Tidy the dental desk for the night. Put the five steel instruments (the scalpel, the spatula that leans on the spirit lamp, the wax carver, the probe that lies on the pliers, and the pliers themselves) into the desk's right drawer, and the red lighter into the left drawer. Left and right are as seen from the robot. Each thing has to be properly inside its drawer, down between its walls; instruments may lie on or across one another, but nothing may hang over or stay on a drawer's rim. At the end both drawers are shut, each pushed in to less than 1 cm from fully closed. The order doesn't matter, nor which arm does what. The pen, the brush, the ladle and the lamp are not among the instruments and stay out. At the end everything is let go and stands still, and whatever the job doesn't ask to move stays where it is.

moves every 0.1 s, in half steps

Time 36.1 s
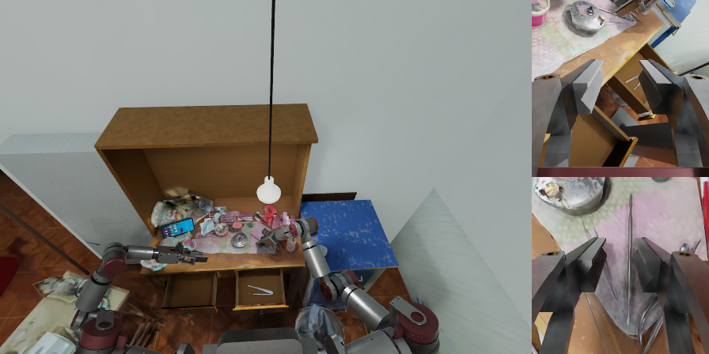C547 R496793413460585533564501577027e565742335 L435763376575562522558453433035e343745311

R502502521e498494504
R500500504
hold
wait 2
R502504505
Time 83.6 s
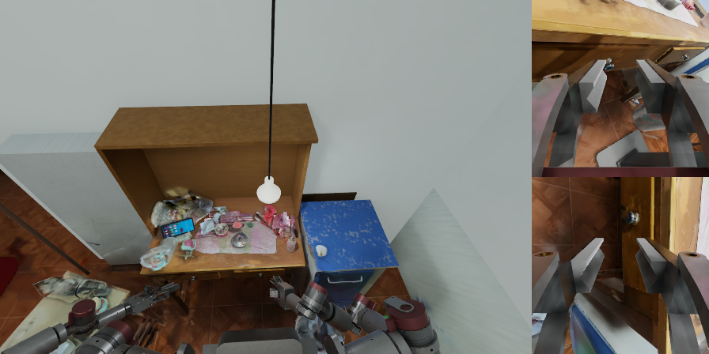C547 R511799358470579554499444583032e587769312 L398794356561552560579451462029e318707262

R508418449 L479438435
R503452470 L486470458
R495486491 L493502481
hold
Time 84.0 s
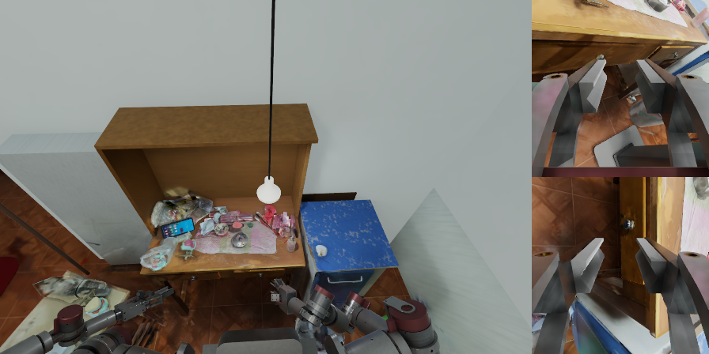C547 R511790353469579554499443582032e581767313 L396787349561553559579451463029e318698255

hold
hold
hold
hold
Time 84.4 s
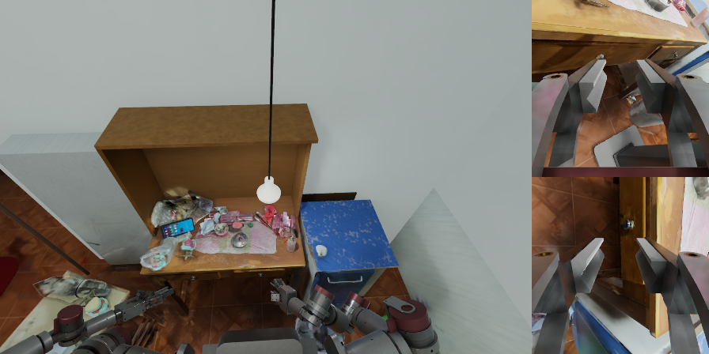C547 R511790353469578554499443582032e581767313 L396787349561553559579451463029e318698255

hold
hold
hold
hold
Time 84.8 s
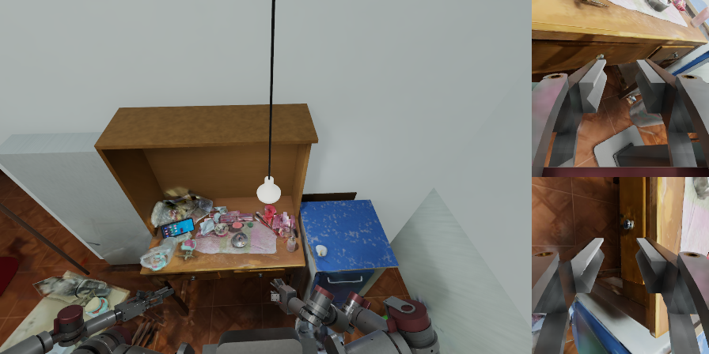C547 R511790353469578554499443582032e581767313 L396787349561553559579451463029e318698255

hold
hold
hold
hold
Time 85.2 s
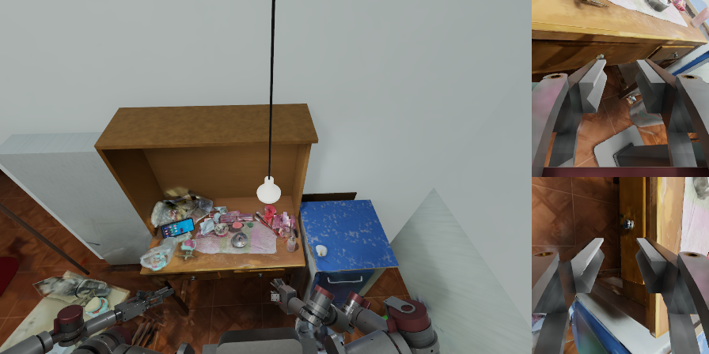C547 R511790353469578554499443582032e581767313 L396787349561553559579451463029e318698255

done
